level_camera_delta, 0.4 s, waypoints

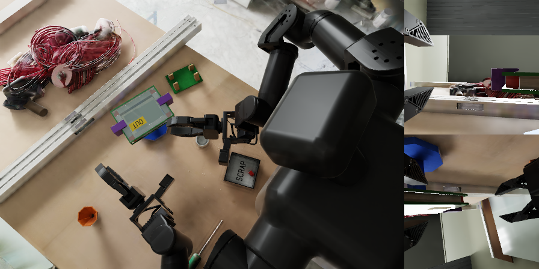R -103 820 259, -99 14 6, -13 -98 16, 53. L -317 817 119, -75 -3 66, -2 100 2, 62. Camera 964, 0 96 27, 100 0 0

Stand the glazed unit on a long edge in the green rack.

R486512492511503510501 L490500487499499500501
